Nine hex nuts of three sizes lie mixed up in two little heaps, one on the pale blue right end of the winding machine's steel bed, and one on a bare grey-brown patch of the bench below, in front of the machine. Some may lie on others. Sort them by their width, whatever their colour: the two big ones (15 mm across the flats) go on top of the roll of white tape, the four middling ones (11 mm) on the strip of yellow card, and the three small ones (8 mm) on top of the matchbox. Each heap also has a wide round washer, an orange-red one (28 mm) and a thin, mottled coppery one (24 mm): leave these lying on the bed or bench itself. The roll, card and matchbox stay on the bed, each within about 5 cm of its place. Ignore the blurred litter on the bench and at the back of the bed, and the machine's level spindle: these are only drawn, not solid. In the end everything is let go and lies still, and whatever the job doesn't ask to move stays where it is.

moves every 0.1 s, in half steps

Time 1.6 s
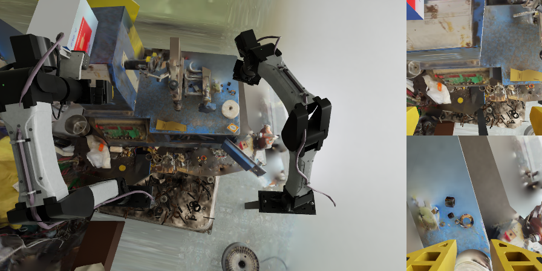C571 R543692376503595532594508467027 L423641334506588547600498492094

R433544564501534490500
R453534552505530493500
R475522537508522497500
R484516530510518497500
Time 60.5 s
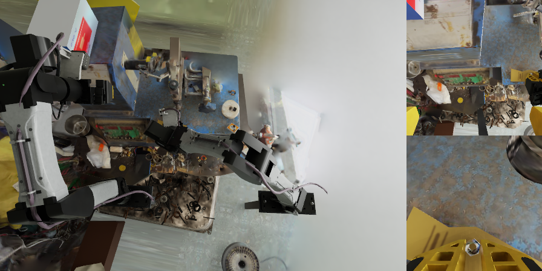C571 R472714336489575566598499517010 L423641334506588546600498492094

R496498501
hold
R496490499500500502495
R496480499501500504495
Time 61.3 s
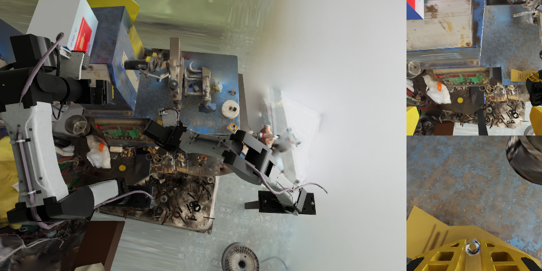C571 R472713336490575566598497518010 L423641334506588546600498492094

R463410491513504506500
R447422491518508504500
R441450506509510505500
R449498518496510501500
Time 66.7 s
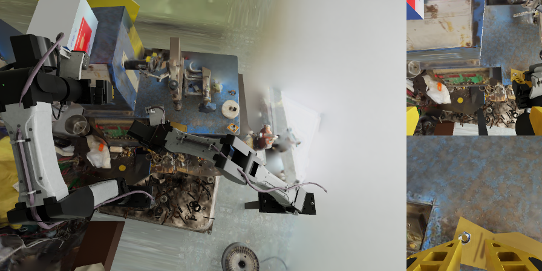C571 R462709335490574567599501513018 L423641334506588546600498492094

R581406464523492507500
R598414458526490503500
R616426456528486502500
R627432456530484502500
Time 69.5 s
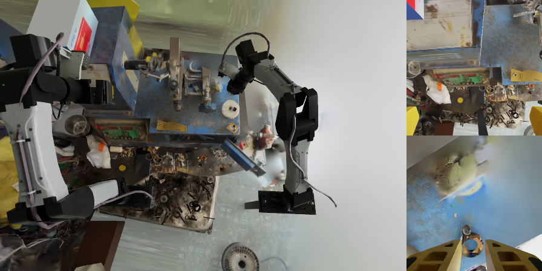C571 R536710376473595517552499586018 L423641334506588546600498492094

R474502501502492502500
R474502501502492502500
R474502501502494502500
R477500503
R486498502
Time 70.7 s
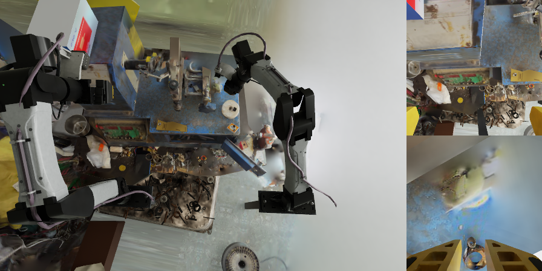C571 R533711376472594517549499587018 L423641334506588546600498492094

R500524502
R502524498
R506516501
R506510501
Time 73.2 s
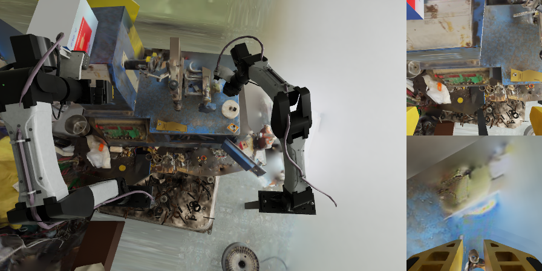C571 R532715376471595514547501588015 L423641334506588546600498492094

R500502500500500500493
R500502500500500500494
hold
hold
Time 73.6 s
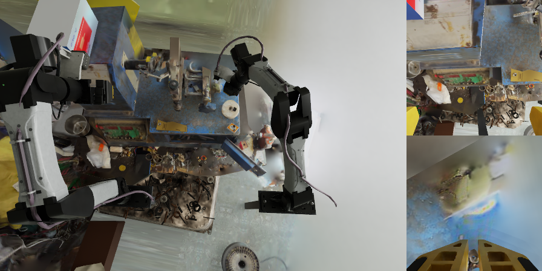C571 R532715376471595514547501588007 L423641334506588546600498492094

hold
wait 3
R500492500502500500495
R500482502504500501495
R500472500
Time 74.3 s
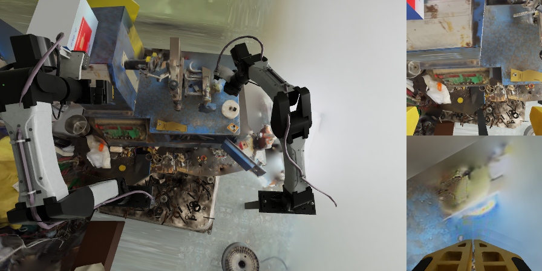C571 R532715376471595514547501588000 L423641334506588546600498492094

R500464500506500501500
R500450500508500503500
R502438500508500503500
R502418496508502503500
R502396498509504505500
R516378482510520513500
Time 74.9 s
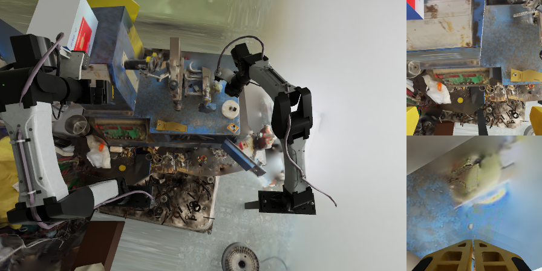C571 R533713373472595511548504588000 L423641334506588546600498492094

R531368466510536519500
R552382422502558529500
R566406394495576536500
R560432361491584537500
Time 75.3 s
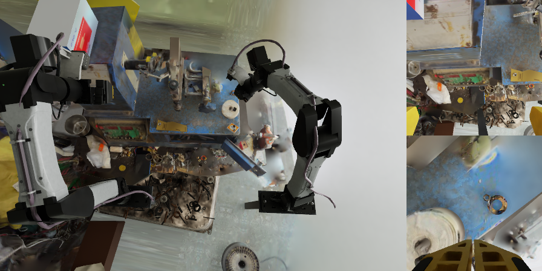C571 R542700360467592522568507573000 L423641334506588546600498492094

R548448347491588535500
R516462363495574524500
R494474386496562512500
R457496428501540490500
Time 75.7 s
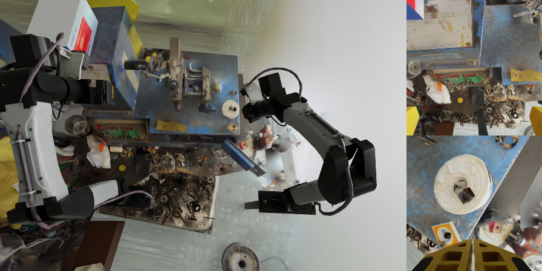C571 R544696339468589532587514547000 L423641334506588546600498492094

R433514453502524472500
R438532482506514467500
R453550504508512467500
R477540519511512475500
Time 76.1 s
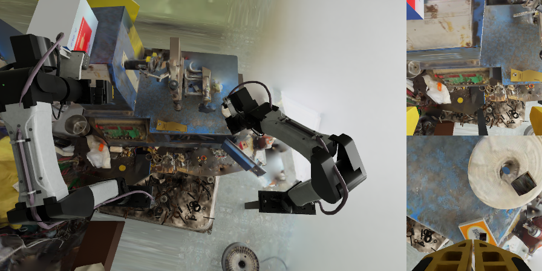C571 R533706333483594530589501546000 L423641334506588546600498492094

R489524523512510485500
R495506522513508494500
R496502514508506497500
R497502506504506499500
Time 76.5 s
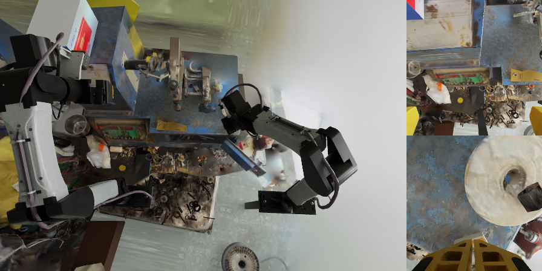C571 R532709335488593534590495544000 L423641334506588546600498492094

R498502502504504501500
hold
hold
R503500492
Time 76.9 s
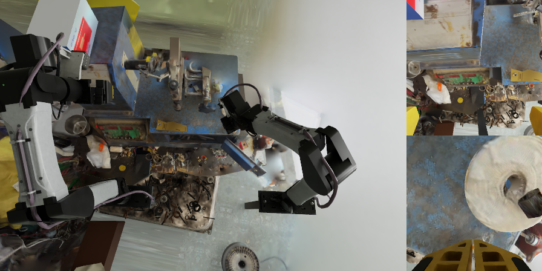C571 R532709336488593535590495544000 L423641334506588546600498492094

R503500494
R501498494
R500494498
R500494500
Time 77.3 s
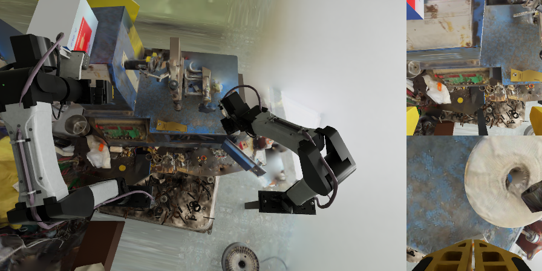C571 R532710335489593535590495543000 L423641334506588546600498492094

R500492502
R500492502
R500492502
R498492502
R500492502
R500494500
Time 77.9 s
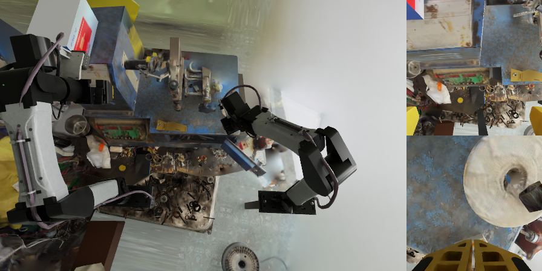C571 R532710335489593536590495543000 L423641334506588546600498492094

hold
hold
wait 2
R498492502
R498486502504500502500
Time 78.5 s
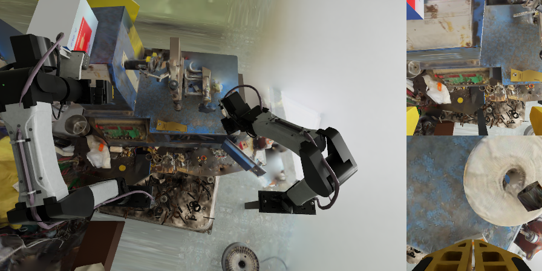C571 R532709335488593536590495543000 L423641334506588546600498492094

R498476504506500503500
R498468502506500503500
R500466500506500503500
R500464500506500503500
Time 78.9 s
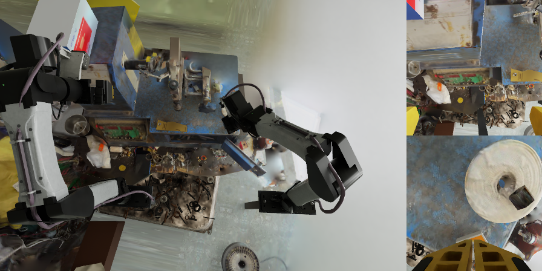C571 R532705335486591539590495542000 L423641334506588546600498492094

R505458507505494507500
R513454512505488511500
R528456532503470523521
R544462550502456533521
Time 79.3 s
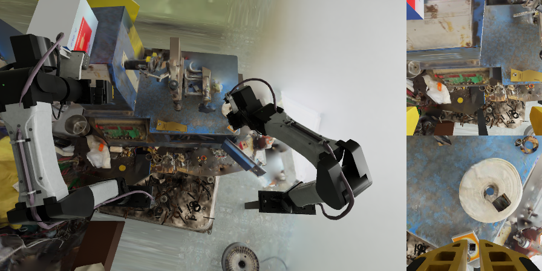C571 R536698339479589541589500546014 L423641334506588546600498492094

R543478576498450534512
R524486594496444534500
R495500620491446523500
R481518631487448510500
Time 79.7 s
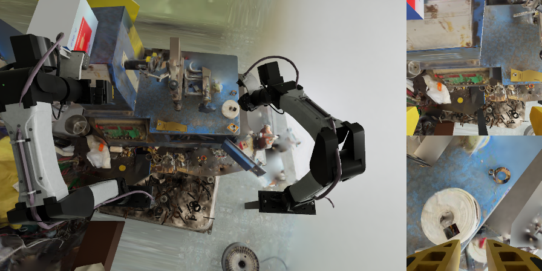C571 R544697355463588530579513560020 L423641334506588546600498492094

R458526622493446489500
R449528612501444476500
R453534587508448469500
R451546566513450465500
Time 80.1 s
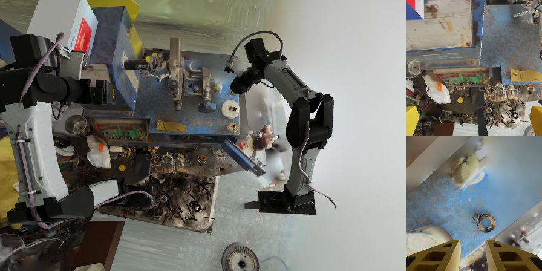C571 R537701371467593519563506577020 L423641334506588546600498492094

R469554538508462473500
R485556526505474480500
R500550516502486488500
R500540512501490492500
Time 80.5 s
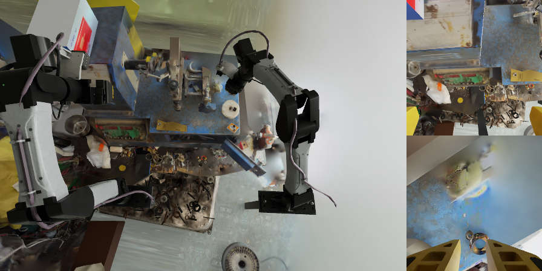C571 R534706375474595519554498584020 L423641334506588546600498492094

R497534510499492496500
R496536503496494498500
R496534503496494498500
R494532503496494499500
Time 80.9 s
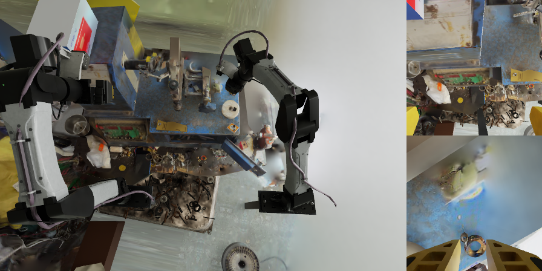C571 R535706375475595520554496584020 L423641334506588546600498492094

R494532501494494499500
R494532499494494499500
R494530501494494499500
R494522501
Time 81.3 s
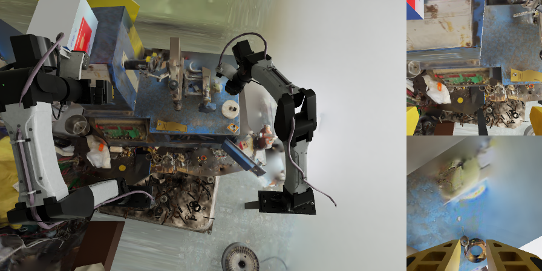C571 R535710375476596518552497585020 L423641334506588546600498492094

R494506503
R494496501
R496492501
R496498499
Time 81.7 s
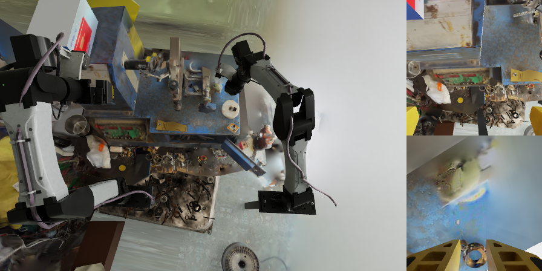C571 R534711376476596517551497586020 L423641334506588546600498492094

R496498499
R498498498
hold
hold
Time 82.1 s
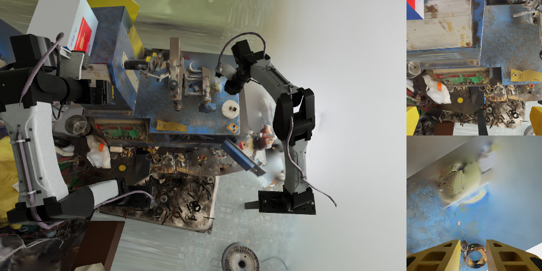C571 R534710376475595517551498586020 L423641334506588546600498492094

hold
R502498498500492502500
R504496499502484502500
R506492499503458506500
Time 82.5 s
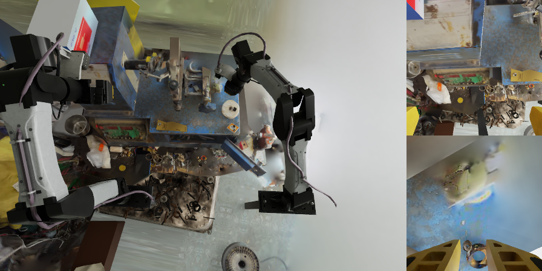C571 R533710374474595515546499589020 L423641334506588546600498492094

R512488500505438509500
R510488499507418509500
R518492498509408507500
R512496500511414505500
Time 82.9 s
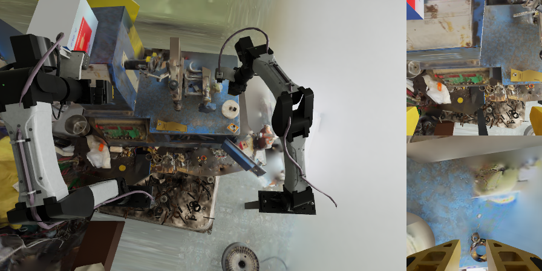C571 R534708372467595501509502600020 L423641334506588546600498492094

R504498502512424504500
R499502504510444501500
R501508504510458501500
R504514502506474499500
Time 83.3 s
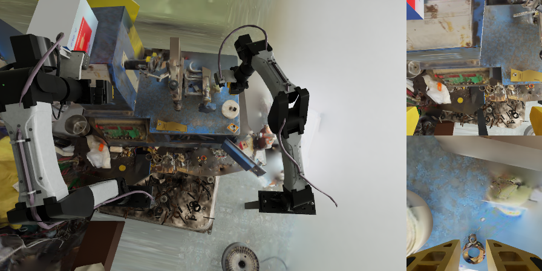C571 R533708372467594495480498598020 L423641334506588546600498492094

R506516503504482499500
R507516505502492498500
R508516503
R508512503
